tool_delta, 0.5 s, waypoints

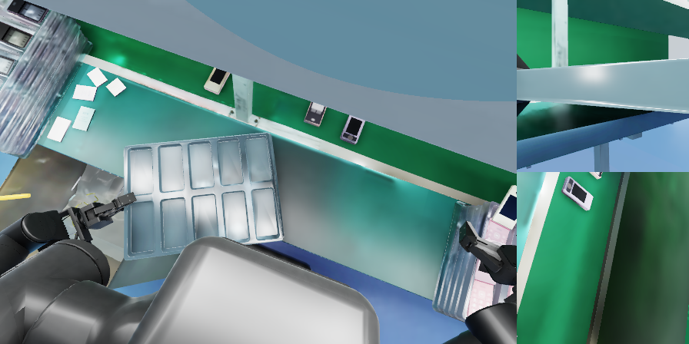R 470 588 26, 8 60 80, 99 0 -10, 107. L -352 786 99, 88 6 47, -7 100 0, 16. Camera 850, 0 98 22, 100 0 0

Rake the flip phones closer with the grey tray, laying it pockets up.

R500500500500500500500 L520525517507495497484
